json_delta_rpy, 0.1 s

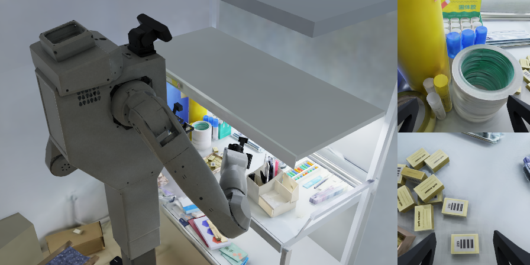R 535 -60 47, 56 40 -73, 57 -82 -2, 58. L 435 243 128, 92 -1 -39, 0 -100 1, 89. Camera -546 -1255 1308, 47 68 -56, 82 -58 0

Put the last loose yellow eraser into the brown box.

{"right": {"position": {"x": 1.0, "y": -0.8, "z": -1.8}}}
